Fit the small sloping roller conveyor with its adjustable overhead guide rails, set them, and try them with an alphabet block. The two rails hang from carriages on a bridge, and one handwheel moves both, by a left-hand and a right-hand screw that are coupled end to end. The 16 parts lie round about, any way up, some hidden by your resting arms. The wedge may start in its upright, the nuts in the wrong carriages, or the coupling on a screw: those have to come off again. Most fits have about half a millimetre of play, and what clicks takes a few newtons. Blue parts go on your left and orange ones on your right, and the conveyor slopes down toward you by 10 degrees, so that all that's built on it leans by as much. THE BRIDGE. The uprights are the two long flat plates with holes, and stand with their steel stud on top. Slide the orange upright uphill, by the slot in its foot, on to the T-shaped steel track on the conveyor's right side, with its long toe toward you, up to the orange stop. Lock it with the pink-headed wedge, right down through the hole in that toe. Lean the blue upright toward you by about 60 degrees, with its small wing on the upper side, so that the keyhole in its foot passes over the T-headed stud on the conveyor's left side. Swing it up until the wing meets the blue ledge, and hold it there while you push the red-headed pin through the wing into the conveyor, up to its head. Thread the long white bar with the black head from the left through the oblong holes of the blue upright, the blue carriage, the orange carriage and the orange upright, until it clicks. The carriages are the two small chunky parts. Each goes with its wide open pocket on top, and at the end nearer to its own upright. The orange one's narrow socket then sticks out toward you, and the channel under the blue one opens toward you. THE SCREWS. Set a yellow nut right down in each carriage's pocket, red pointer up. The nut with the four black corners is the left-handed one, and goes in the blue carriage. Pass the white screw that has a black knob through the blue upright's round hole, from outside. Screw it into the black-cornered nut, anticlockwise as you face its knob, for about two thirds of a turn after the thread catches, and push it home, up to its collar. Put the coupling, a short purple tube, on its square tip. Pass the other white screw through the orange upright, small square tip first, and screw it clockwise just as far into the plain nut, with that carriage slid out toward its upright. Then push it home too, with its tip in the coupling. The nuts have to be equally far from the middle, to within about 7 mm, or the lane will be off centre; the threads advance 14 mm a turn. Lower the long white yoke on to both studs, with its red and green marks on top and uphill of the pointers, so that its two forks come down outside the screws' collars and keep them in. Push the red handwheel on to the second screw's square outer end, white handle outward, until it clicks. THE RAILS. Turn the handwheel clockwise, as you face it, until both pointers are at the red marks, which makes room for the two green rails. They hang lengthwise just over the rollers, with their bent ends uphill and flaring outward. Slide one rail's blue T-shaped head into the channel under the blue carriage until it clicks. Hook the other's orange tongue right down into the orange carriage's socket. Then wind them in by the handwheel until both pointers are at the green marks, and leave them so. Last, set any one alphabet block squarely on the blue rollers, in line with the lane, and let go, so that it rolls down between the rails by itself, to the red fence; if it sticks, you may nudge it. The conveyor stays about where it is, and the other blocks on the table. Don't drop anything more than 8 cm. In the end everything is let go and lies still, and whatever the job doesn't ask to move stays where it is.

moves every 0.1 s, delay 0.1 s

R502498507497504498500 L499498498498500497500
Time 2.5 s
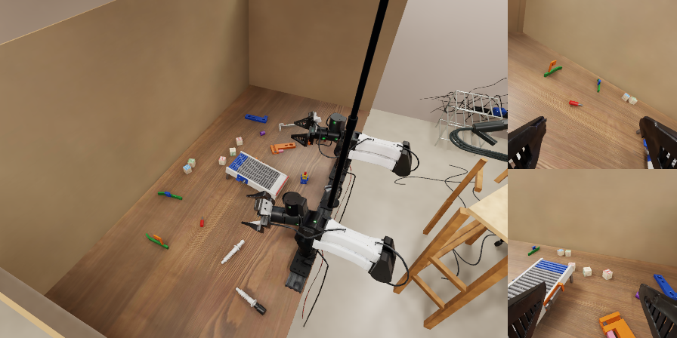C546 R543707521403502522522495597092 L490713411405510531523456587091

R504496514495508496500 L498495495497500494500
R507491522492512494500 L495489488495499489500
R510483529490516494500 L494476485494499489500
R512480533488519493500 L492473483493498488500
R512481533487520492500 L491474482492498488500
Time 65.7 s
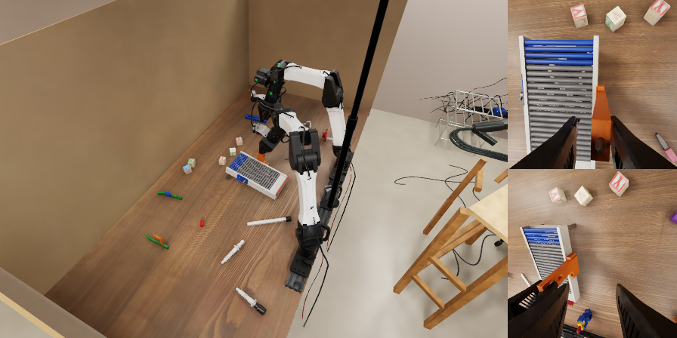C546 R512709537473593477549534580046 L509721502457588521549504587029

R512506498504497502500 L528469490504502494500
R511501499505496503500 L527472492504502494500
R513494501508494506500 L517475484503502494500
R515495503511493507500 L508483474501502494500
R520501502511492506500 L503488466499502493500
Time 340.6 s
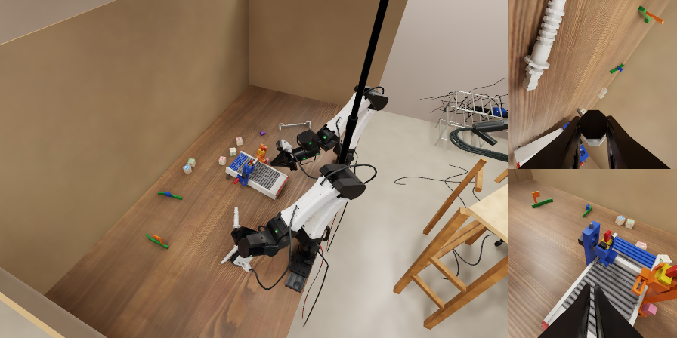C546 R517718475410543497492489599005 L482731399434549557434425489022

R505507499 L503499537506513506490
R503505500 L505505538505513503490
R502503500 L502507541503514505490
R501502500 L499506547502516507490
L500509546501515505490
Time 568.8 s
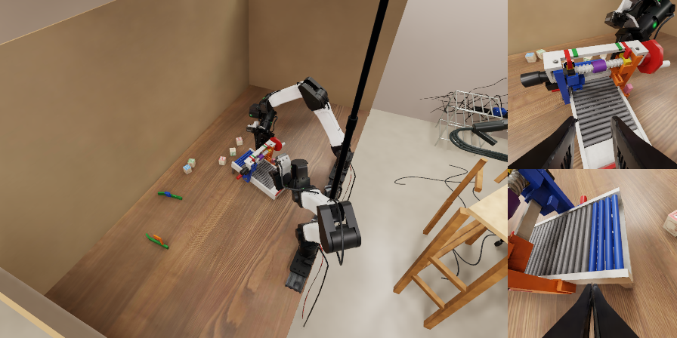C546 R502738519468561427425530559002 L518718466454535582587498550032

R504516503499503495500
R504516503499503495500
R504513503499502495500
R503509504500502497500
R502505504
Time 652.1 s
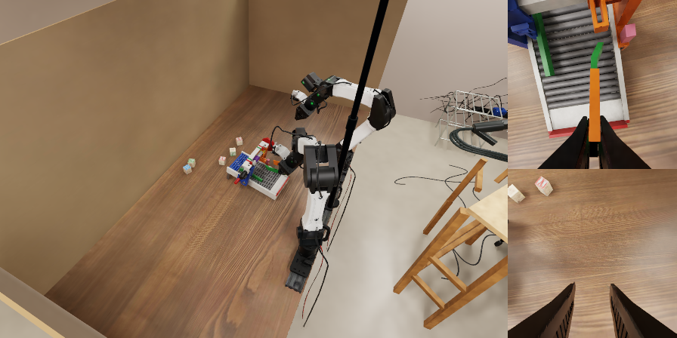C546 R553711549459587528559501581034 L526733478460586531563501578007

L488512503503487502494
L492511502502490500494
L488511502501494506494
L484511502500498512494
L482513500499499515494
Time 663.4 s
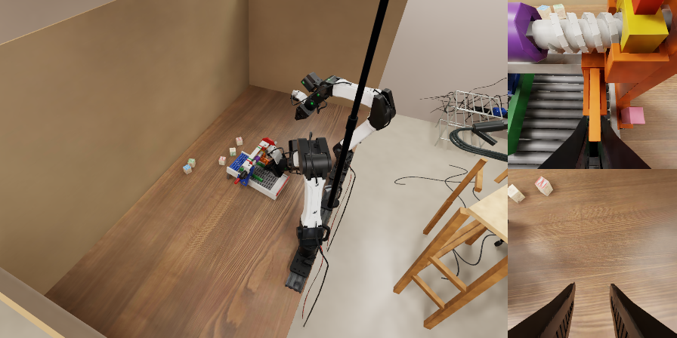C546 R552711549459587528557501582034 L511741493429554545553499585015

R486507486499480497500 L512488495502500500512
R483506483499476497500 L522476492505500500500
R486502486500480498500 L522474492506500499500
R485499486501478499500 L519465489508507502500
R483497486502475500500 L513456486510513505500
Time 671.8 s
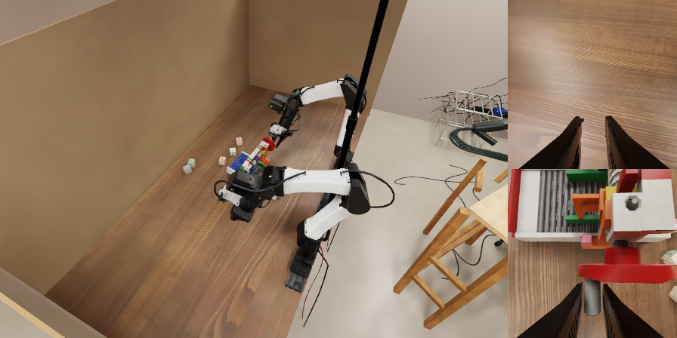C546 R522728514462585465416483551014 L481710401452586519533498594021

R500499500500500500488
R500499500500500500488
R499499500500500500488
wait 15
R500503501
R499505502
R499508503
R497508504
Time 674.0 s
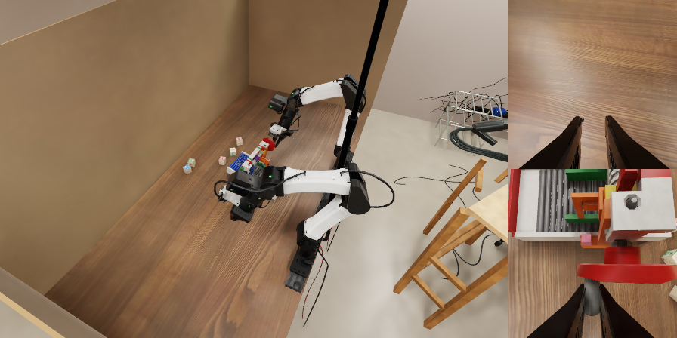C546 R522728515462586465416484551013 L481710401452586519533498594021

R495507506
R494506507501500502490
R493503507501500503490
R493500507501500503490
R492498507501500503490
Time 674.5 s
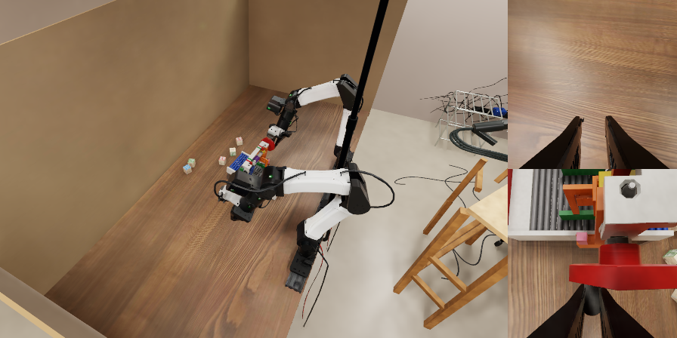C546 R520731515463586465416484551013 L481710401452586519533498594021

R490497509502500504490
R490496509502500504490
R489496510502500504490
R488496510501500504490
R488495511501500505490
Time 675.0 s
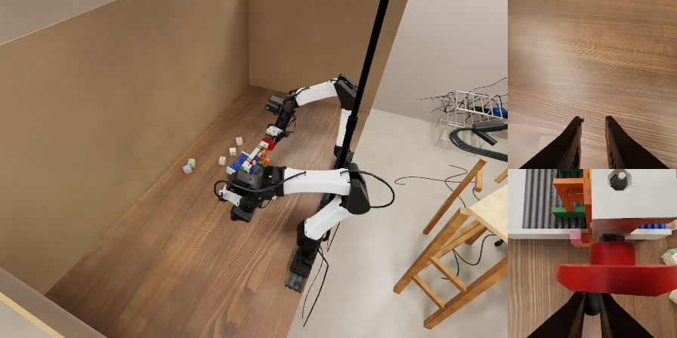C546 R518731517463586466415484551013 L481710401452586519533498594021

R489494511500500504490
R490494512500500503490
R490492511500500503490
R491491510499500503490
R493492509
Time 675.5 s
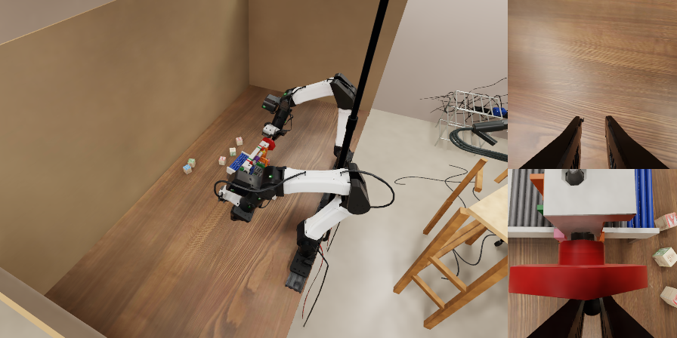C546 R514730520461586467416482551013 L481710401452586519533498595021

R494492507
R496493506
R496494505
R496493505
R497493505
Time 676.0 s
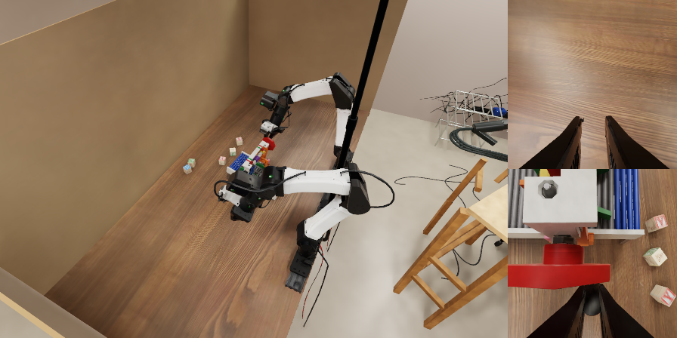C546 R512727521462586466416482551013 L481710401452586519533498595021

R497492506
R497492505
R498491505
R498491505
R498490505499501503490
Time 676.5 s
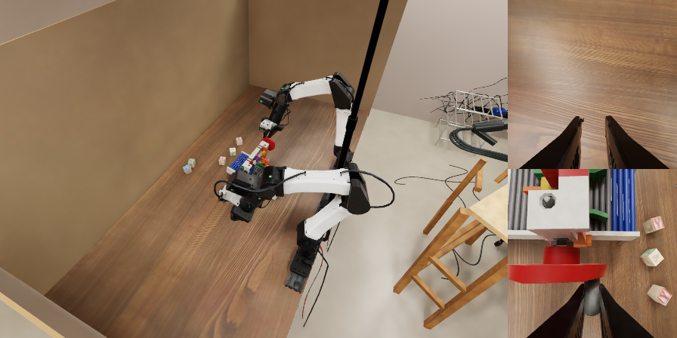C546 R512725521462586466415483550013 L481710401452586519533498595021

R498489505499501503490
R499488504499501503490
R499487504500501504490
R499486504500501504490
R500484503500501504490
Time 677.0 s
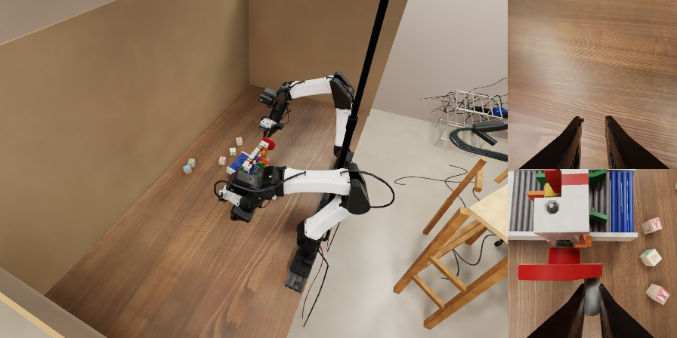C546 R512724521463586466415483550013 L481710401452586519533498595021

R500481502500501505490
R500480502500501506490
R500480502501501506490
R501479500500501506490
R502480499500501505490
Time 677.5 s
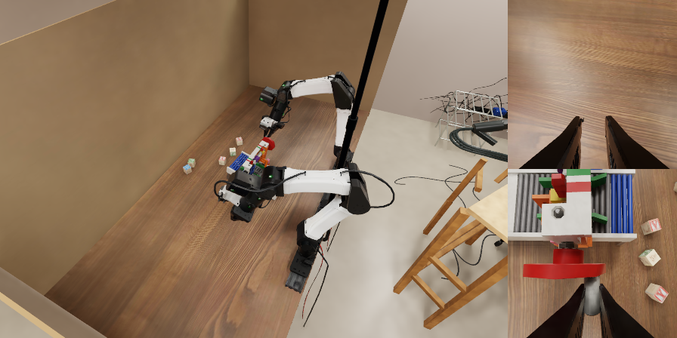C546 R513722521463586466415483550013 L481710401452586519533498595021

R502480498500500505490
R503482498500500505490
R504484497500501504490
R506485496500501504490
R507487496500501504490
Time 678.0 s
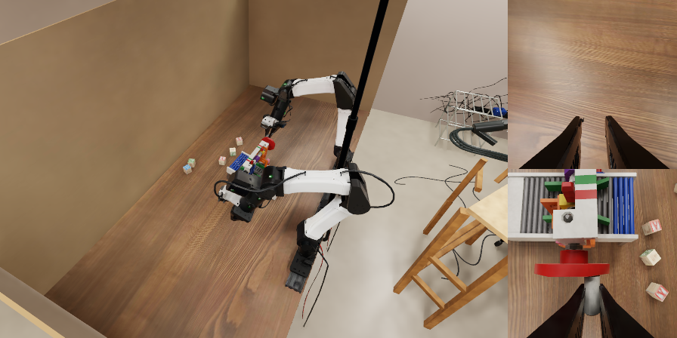C546 R514720520463586466415484551013 L481710401452586519533498595021

R508488496499501503490
R510489494499501503490
R510490493499501503490
R510492493499501503490
R510492492499500503490
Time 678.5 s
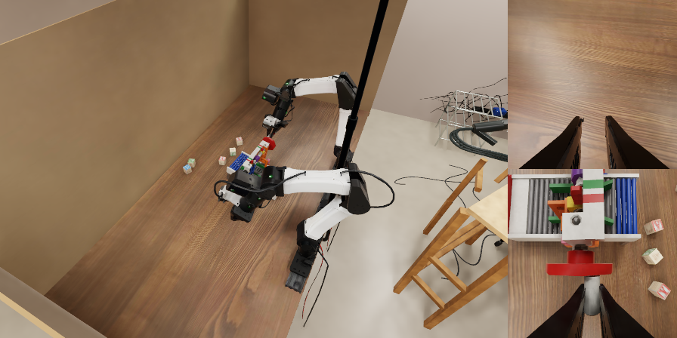C546 R516719519463587466416484551013 L481710401452586519533498595021

R511493492499500503490
R510493492499500504490
R510494491499500504490
R510496490499500504490
R509496491499499503490
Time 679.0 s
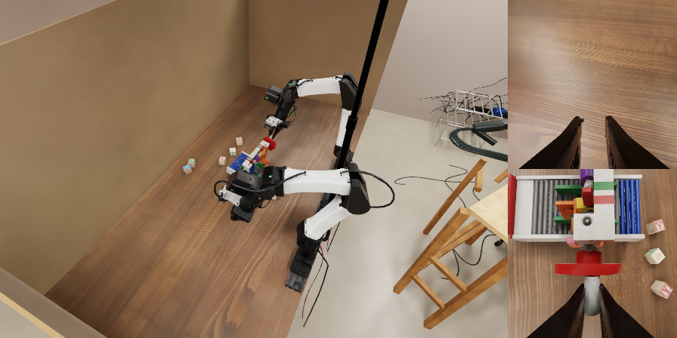C546 R519719518462586467416483552013 L481710401452586519533498595021

R509498491499499503490
R510500491499499503490
R510501491
R510503491
R510504491
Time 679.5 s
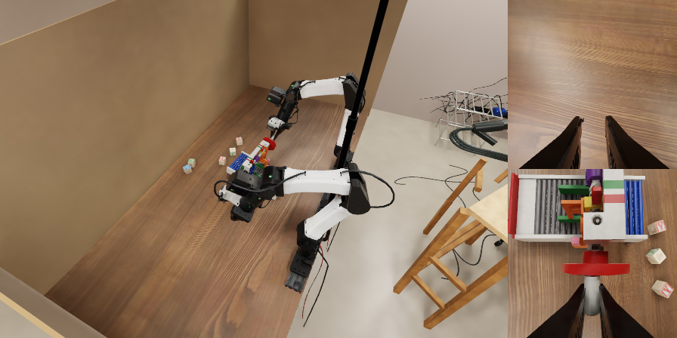C546 R520720517461586468416481551013 L481710401452586519533498595021

R510506491
R509507492
R508509493
R508509493
R507510494497500499490
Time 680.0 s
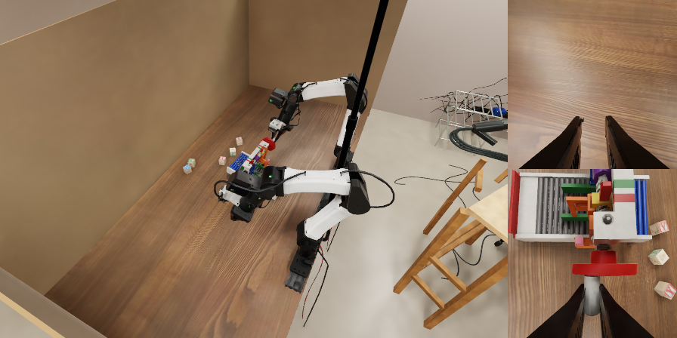C546 R521722515460586467416481551013 L481710401452586519533498595021

R506512495497500498490
R505511495497500498490
R506511495498500498490
R506511496498500498490
R505510496498500498490
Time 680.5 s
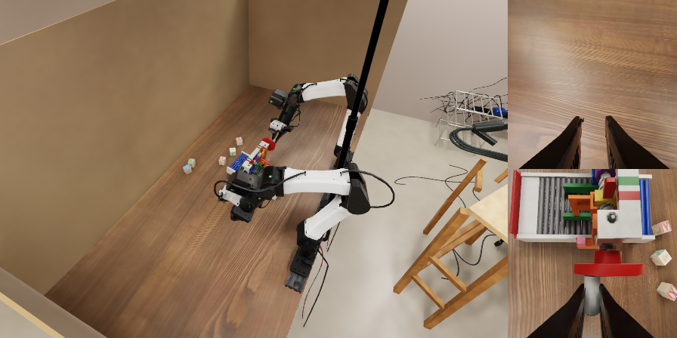C546 R522722515461586467416481551013 L481710401452586519533498595021

R505509496
R505509496
R504507497
R502504498
R501501498
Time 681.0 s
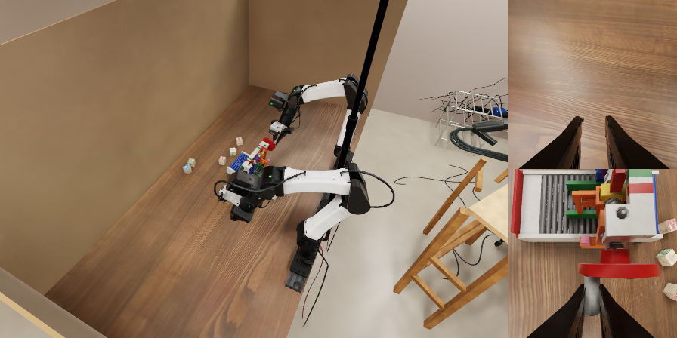C546 R523724515462586466416483551013 L481710401452586519533498595021

R501501499
hold
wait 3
R500503499
R501506499
R501506499
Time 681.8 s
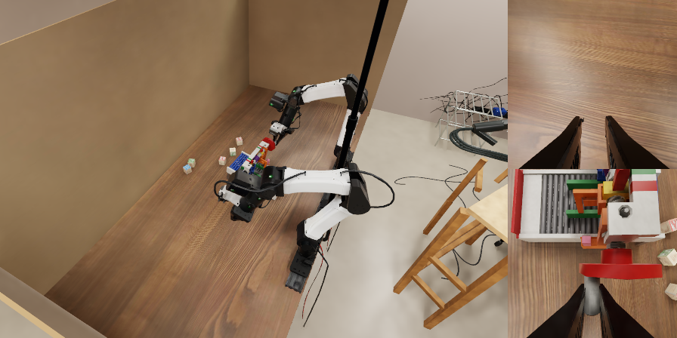C546 R523726514462586466416483552013 L481710401452586519533498595021

R500506500
R500507501
R500508501500500499490
R500505501
R500501501
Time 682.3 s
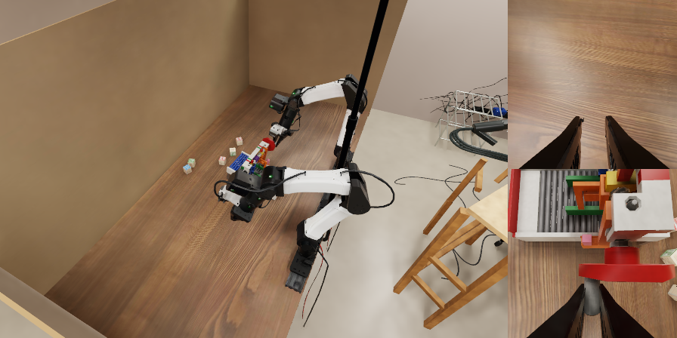C546 R523728514462586466416483552013 L481710401452586519533498595021

hold
hold
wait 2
R500500500500500500514 L495501512503504500500
R500499500500500501513 L490503524507508500500
R501491504501499502513 L485509535512511498495
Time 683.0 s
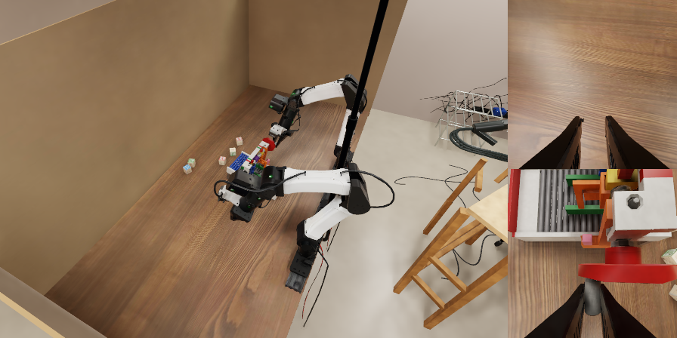C546 R523728514462586465416483552026 L479710404451584522535496594020

R502483508502499503500 L485514543516514495495
R500478510502499504500 L489514541516513494500
R499474513502500506500 L491514544517514493495
R503475512502501505500 L491514547518514493495
R504477509502501504500 L492514544517514493500
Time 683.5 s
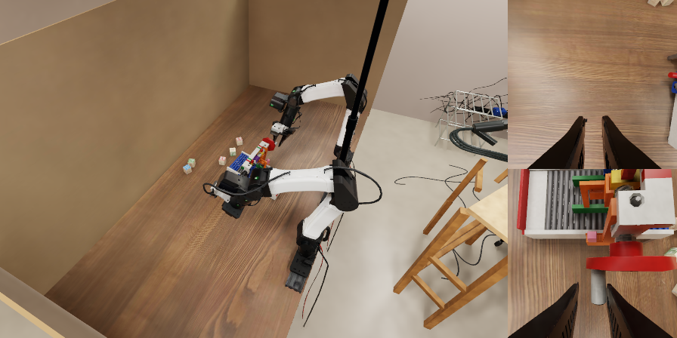C546 R526725515465587464415487551028 L472716417460581542548479585013

R500479508502500505500 L494513545517514493500
R497483507502500506500 L495513547518514493500
R496485507502500506500 L497511543517513493500
R496486506502500505500 L499513543518513492494
R496486506503501505500 L500513546519514491494
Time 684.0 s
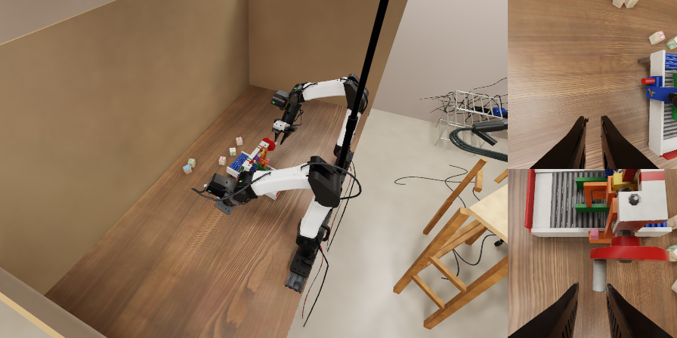C546 R527723516465586464415487551028 L468723432472574561558462572006

R496486506503501505500 L502511539516513492500
R496489505502501504500 L505512540518514491500
R498493504501500503500 L503510543520515492500
R499498501 L505508537516513492500
L509509538517514491500
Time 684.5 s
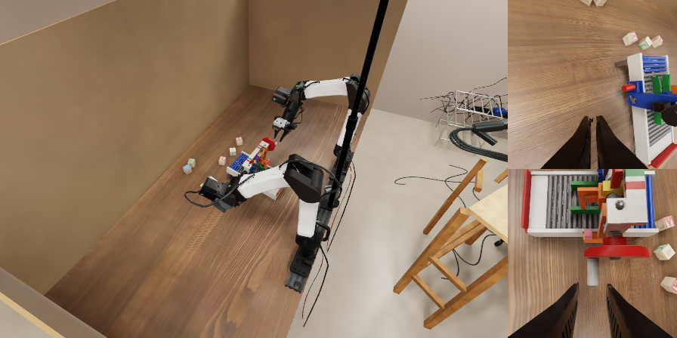C546 R526720517461586465416483551028 L469731445489564576562445556004

L507506541520515493500
L506504534517512493500
L511507533517513491500
L510506534518513492500
L510506529515512492500
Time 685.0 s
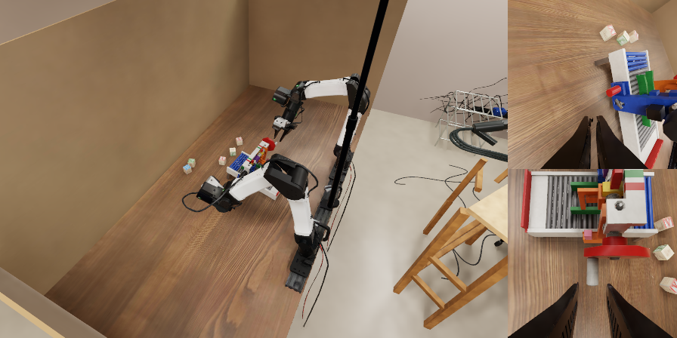C546 R526720517461585465416483551028 L472738456504551586564432537004

L511507525513510492500
L507503523512508494500
L507504522511508494500
L508506520509507493500
L505501515508506495500
